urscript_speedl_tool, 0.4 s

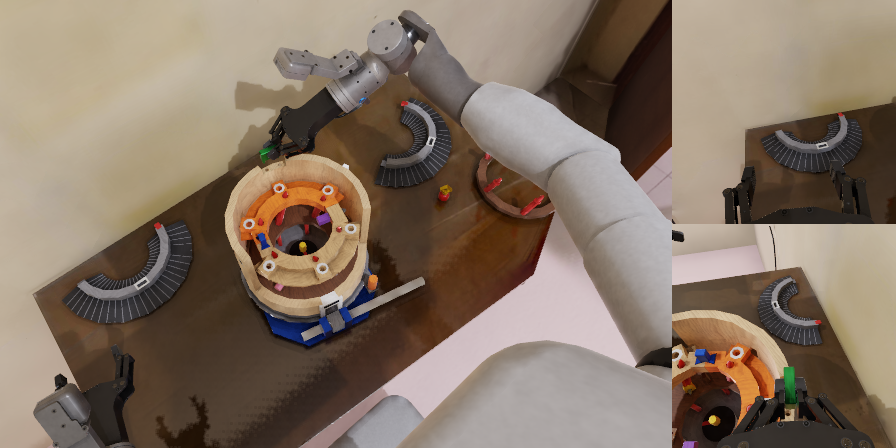R -109 647 499, -78 50 -38, -45 -2 89, 10. L -346 688 149, -50 26 83, 86 1 52, 72. Camera 901, 0 88 48, 100 0 0

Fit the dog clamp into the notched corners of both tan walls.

speedl(in_tool([-0.013, 0.000, 0.007, 0.00, 0.00, 0.00]), a=5) # right
rq_move(255) # right
speedl(in_tool([-0.001, 0.002, 0.000, 0.00, 0.00, -0.01]), a=5) # left
rq_move(0) # left
